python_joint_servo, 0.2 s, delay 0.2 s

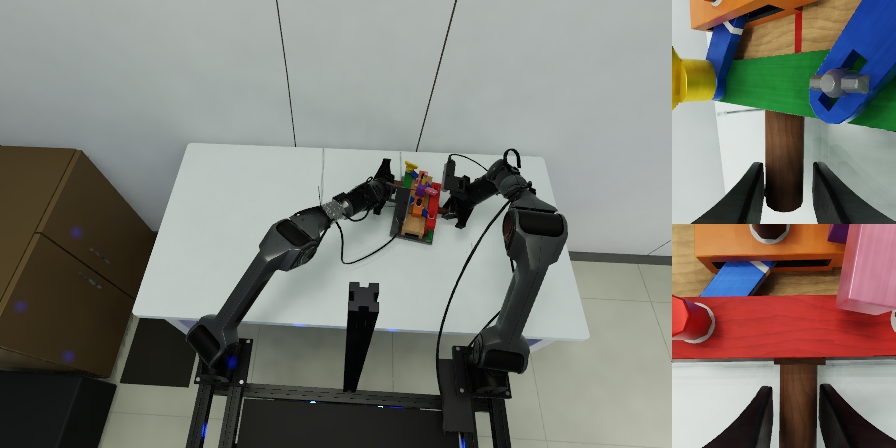R joints -7 121 -84 29 56 -102, 426 -269 46, 9 37 -92, 98 -20 1, 26. L joints -40 148 -121 32 21 40, 521 -103 43, 67 -34 -66, -67 13 -74, 27. Camera -179 21 1016, 49 3 -87, 4 -100 -1
right.servo_j([-0.115, 2.120, -1.465, 0.507, 0.972, -1.774])
right.gripper.move(0.026)
left.servo_j([-0.698, 2.590, -2.111, 0.552, 0.362, 0.704])
left.gripper.move(0.027)

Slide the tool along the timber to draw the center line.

right.servo_j([-0.115, 2.116, -1.463, 0.508, 0.966, -1.775])
right.gripper.move(0.025)
left.servo_j([-0.700, 2.587, -2.105, 0.556, 0.351, 0.698])
